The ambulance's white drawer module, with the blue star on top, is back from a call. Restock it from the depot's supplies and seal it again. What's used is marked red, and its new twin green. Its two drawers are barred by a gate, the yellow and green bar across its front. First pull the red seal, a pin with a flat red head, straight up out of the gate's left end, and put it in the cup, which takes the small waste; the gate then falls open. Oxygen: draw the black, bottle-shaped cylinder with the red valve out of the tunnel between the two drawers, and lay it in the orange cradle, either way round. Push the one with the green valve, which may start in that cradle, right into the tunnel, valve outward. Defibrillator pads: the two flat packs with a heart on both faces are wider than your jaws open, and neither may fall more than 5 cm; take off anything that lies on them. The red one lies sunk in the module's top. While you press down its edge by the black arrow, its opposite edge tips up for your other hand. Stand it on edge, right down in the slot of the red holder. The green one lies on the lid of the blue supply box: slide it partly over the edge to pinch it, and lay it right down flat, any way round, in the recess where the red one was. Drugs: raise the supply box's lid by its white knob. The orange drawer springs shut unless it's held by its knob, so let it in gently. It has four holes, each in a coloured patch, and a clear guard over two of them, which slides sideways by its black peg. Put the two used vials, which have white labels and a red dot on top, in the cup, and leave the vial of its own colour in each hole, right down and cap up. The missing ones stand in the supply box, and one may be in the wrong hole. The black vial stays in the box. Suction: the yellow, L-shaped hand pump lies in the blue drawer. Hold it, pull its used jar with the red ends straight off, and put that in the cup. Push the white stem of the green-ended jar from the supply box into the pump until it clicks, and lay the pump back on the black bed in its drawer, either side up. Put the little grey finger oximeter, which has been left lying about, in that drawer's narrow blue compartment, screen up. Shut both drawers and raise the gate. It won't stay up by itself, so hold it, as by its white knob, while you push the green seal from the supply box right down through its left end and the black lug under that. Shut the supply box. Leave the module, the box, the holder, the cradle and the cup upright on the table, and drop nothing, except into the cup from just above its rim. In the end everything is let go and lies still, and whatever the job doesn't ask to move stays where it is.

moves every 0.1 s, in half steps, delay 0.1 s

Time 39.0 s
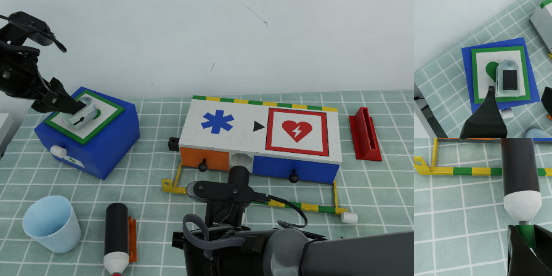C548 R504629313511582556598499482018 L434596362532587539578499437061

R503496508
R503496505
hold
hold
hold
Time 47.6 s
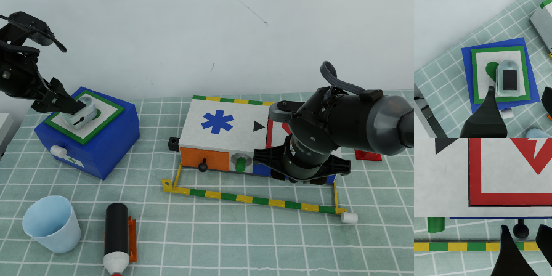C548 R533627340505594534598502481034 L434596362532586539578499437061

R504520502
R504514502
R504512502
R504510502
R504510502
R504510502
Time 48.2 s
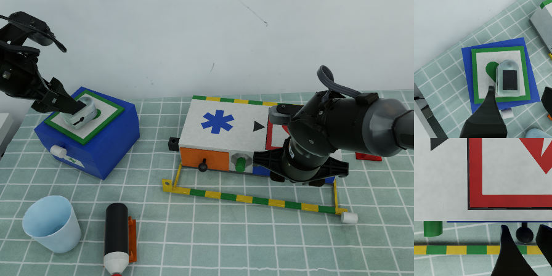C548 R533629340505594533598501482034 L434596362532586539578499437061

R503506501
hold
hold
R500500500500500500466
R500500500500500500466
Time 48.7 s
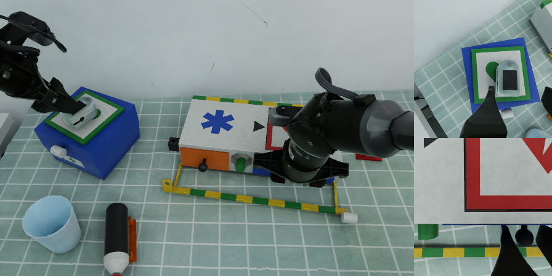C548 R534630340506594533598500482019 L434596362532586539578499437061

R500500500500500500482
R500500500500500500483
R500500500500500500483
R500500500500500500483
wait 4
R496500486
R493500474
R490500450
R487502430
R485502417
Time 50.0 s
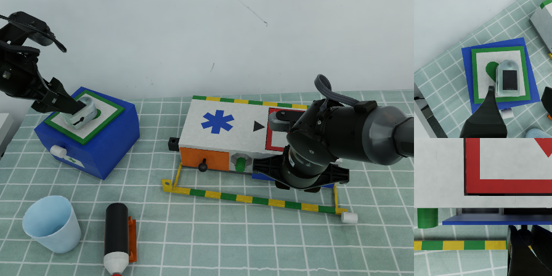C548 R533630334506594534598500482018 L434596362532586539578499437061

R484502415
R485502420
R488502429
R490500440
R494500461
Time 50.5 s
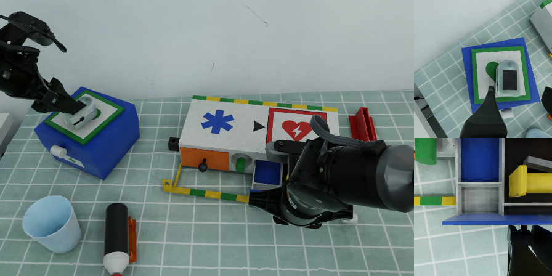C548 R530630321506594534598500482018 L434596362532586539578499437061

R496500467
R495500470
R496500467
R495500470
R496500472
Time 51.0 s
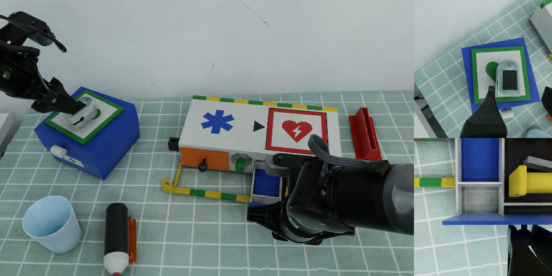C548 R529630315506594534598500482018 L434596362532586539578499437061

R497500473
R497500473
R497500476
R498500482
R499500487
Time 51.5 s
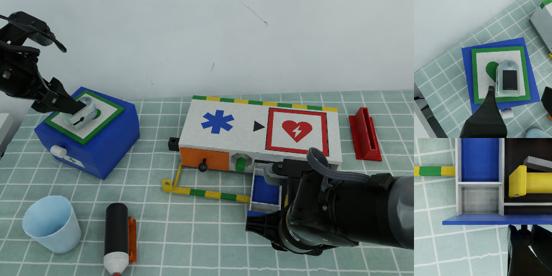C548 R529630312506594534598500482018 L434596362532586539578499437061

R500500488
R501500490
R501500490
R501500490
R500500493
R500500496
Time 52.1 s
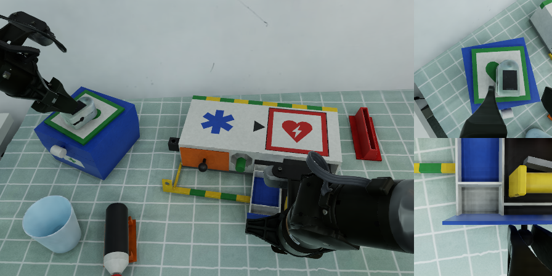C548 R528630311506594534598500482018 L434596362532586539578499437061

hold
hold
R499500498500500500514
R499500498500500500509
R499500498500500500506
hold
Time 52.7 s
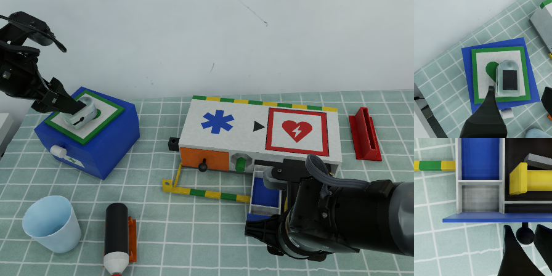C548 R528630310506594534598500481027 L434596362532586539578499437061

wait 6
R500476500 L504516507
R499460498 L508530509
R499450498 L510538512
R497458499 L509536511
R497474499 L511534510
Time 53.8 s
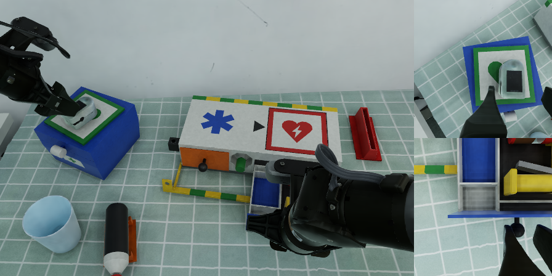C548 R529625310506594534598500481027 L433599363531586540579500438061

R496486500 L513530509
R496492500 L513528509
R494494502 L511526507
R494494502 L511524507
R494494502 L511524507
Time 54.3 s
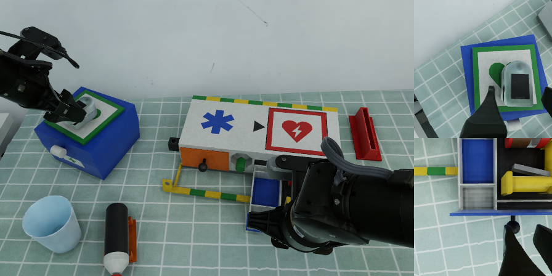C548 R529623310507594534598500481027 L434604364531586540579500438061

R496494500 L511526507
R496496500 L510520505
L508514502
L507510500
L507508500
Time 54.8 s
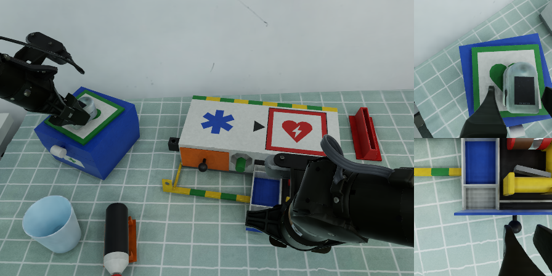C548 R528622310506594534598500481027 L435607365531586540579500438061

L507508500
L508508502
L506506501
L503504501
hold
hold
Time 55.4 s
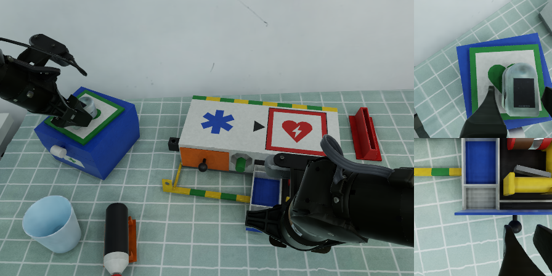C548 R528622310506594534598500481027 L436608365532586539578500438061

hold
L500500500500502500460
L500500500500502500460
L500500500500500500460
L500500500500500500465
L500498500500500500465
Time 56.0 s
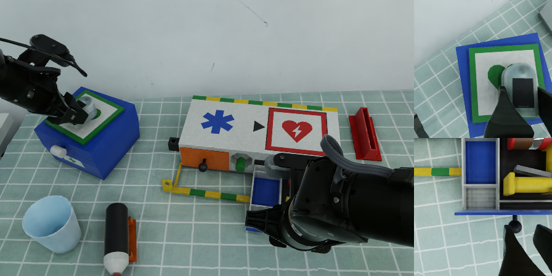C548 R528622310506594534598500481027 L436608365532586539578500437035

L500500500500500500465
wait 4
R527464497505504511500 L497468483
R553426495511506524500 L496438467
R563426503516510525500 L498438440498500501490
R561446511519510523500 L498446418
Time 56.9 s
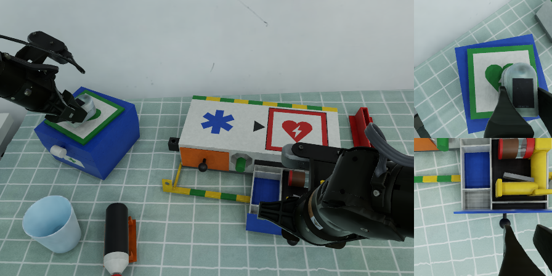C548 R532614310500593538597509480027 L436604363532586539577499437035

R551462517520510520500 L497466409497498502490
R543474527522510519500 L518486420490492504490
R538480538523510518500 L539496430487490506490
R534486542525510517500 L553502441484488505490
R533488545525508517500 L567506456485484507490
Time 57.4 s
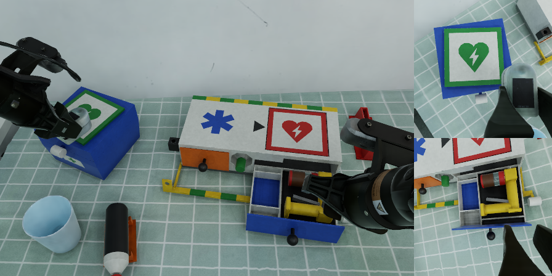C548 R542606315490585552593527474027 L442600346530589533580496440035

R533490548526508519500 L571508470486482509490
R531490549526508519500 L575510476486480511490
R530492547526506519500 L574506479490478511490
R527492547526506519500 L574504482496476512490
R527494547527506521500 L573504485498476511490
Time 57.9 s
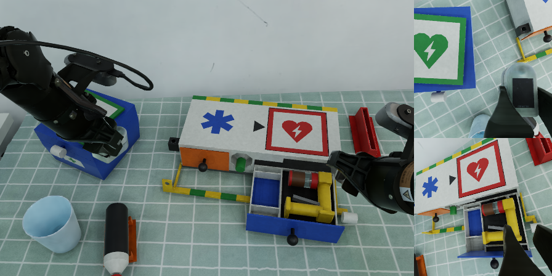C548 R549605325483573566586544473027 L459603339520595526586495450035

R519498533522500524500 L574500486504476510490
R508506521519502523500 L576498485507476507490
R504510510511500514500 L549494495509484506490
R503508505505502508500 L519494504508490505490
R503506501 L500492512507496503490
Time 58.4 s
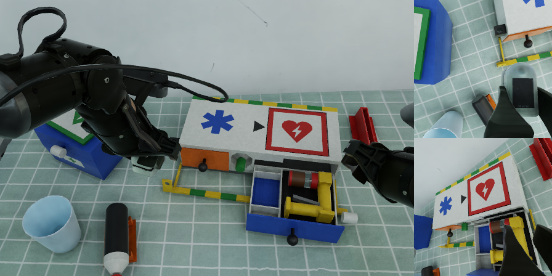C548 R551604329476563574579557477027 L473605335512596527592500460035

R503508501 L497490514506498501490
R504508500 L497490514506498501490
R504508500 L498490511
R502508499 L498494508
R500506500 L497496507
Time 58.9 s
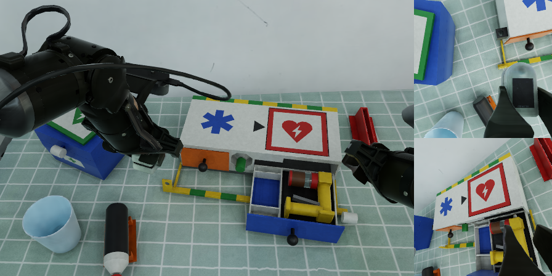C548 R551605329476562575579557478027 L473604336510595529592502462035

L498498504
L501498502
hold
hold
R518490517510504505500 L514500496502496499490
R535480532520508509500 L528500492502494499490
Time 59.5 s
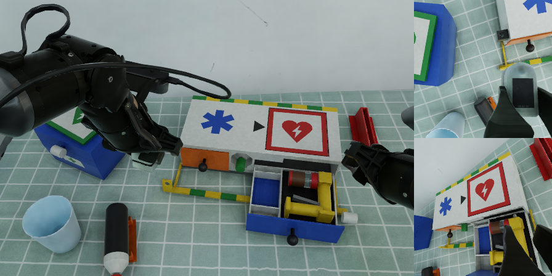C548 R552605330476561575578558477027 L473603336510595530593502462035

R522484527517504515500 L554500480504490500490
R501490513509494518500 L570500472507486500490
R486498500503486519500 L580498469512484500490
R480510487495484518500 L582498469512484497490
R477518479488484515500 L582498469514484496490
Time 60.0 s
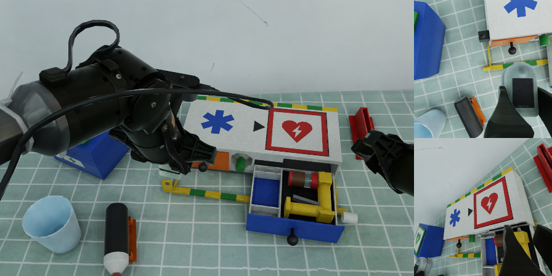C548 R554603333470552580571568482027 L485603332507593535595504470035

R478522473484484512500 L581498470515484493490
R485520484490486518500 L582506476514486491490
R489516493495488522500 L583512485514488491490
R488510500498490527500 L582518491514490491490
R487508513501490528500 L577530506512492493490
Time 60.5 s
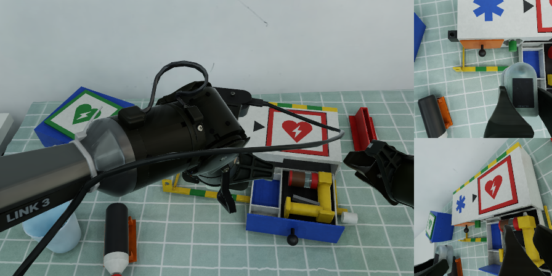C548 R551607331454551573561577484027 L504605326508589546598502480035

R488506522504492528500 L570540517508494495490
R488506526504494526500 L561542525507496496490
R492498521506496517500 L541530519
R499496532509500514500 L528526518
R503494538512502511500 L522526517
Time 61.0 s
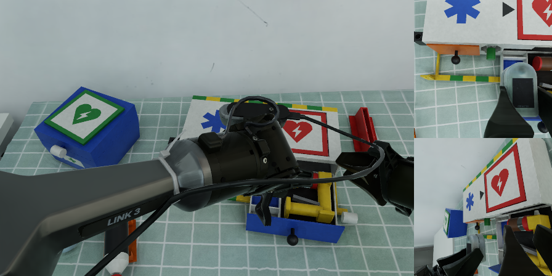C548 R549610333444543570549586486027 L515613330508586550599500483035

R505494542512504511500 L520526516
R507494538511504510500 L515524516
R506492532509504506500 L511520514
R504492528508502505500 L509516511
R504492526508502505500 L508512509
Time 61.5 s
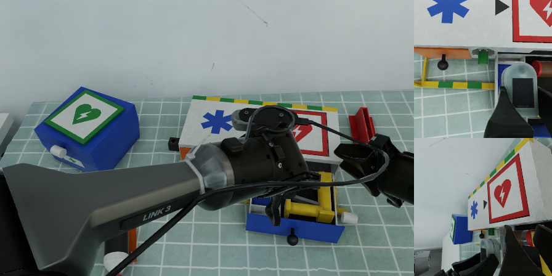C548 R550611339443537573543590488027 L519618333509586550598500483035

R503492524508502505500 L506512510
R503492524508502505500 L506510510
R502492522508502505500 L505510511
R502490518507502503500 L501506509
R501490513506500501500 L499502506
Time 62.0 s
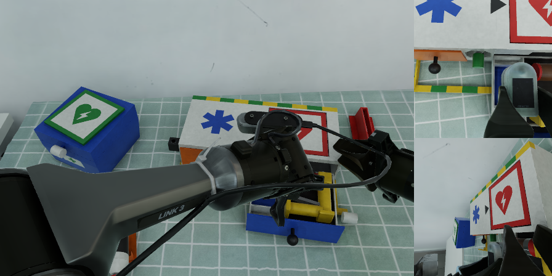C548 R550612342443534575540591489027 L521621334509586550598500482035

R502490511 L496500505
R502490511 L496498505
R500490507 L496498505
R498492508 L496498505
R499494506 L495498503
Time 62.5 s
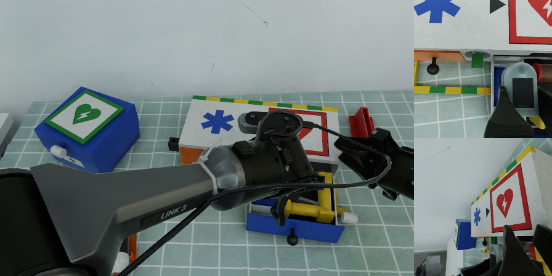C548 R551612343443532575539592490027 L521621334509586550598500482035

R499496503 L497500502
hold
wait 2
L497512499
L497522499
L497528499
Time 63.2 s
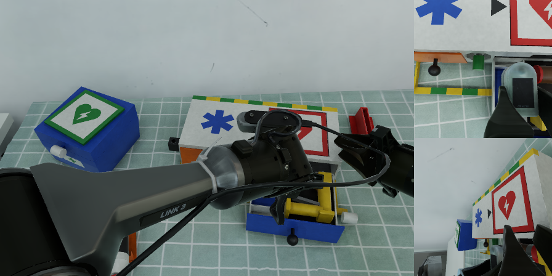C548 R551611344443532576539592491027 L521621335509586551598500482035

L496528498
L496526498
L496524498
L496524498
L498524497
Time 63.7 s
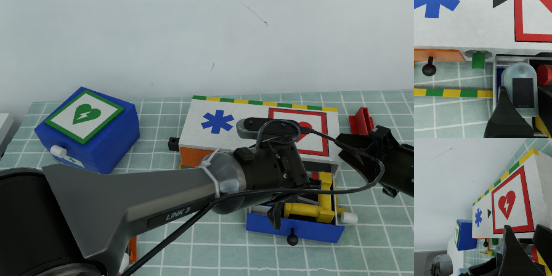C548 R551611344443532576539592491027 L521625335509586551598500483035

L498522497
L498516497
L497512495
L497510495
L497508495
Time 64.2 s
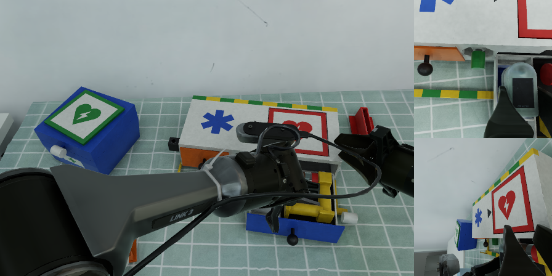C548 R551611344443532576539592491027 L521627335509586551599500483035

L497508495
L497508495
L498506497
L499504498
hold
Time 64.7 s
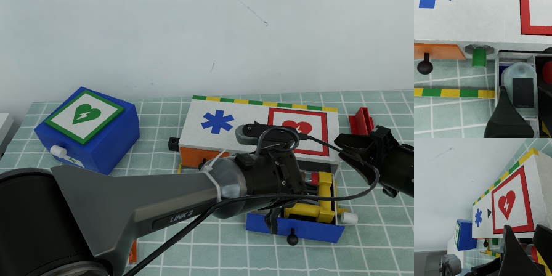C548 R551611344443532576539592491027 L520628335509586550598500483035

hold
L500502500502500499514
L500500500502500499508
L500500500500500500506
hold
hold
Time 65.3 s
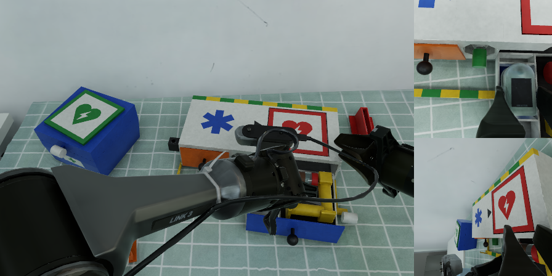C548 R551611344443532576539592491027 L520628335509586551598500483043

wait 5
L501456494497498492500
L502410492493496485500
L510388512491496470500
L515384535490496461500
L517404558488496455460
